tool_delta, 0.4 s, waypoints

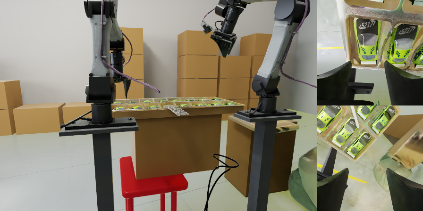R 331 -82 982, -19 88 43, 53 -27 81, 68. L -184 118 882, 0 100 1, 94 0 34, 59. Camera 181, 0 18 98, 100 0 0

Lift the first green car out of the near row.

R509480509499504468499 L498501523500499498501
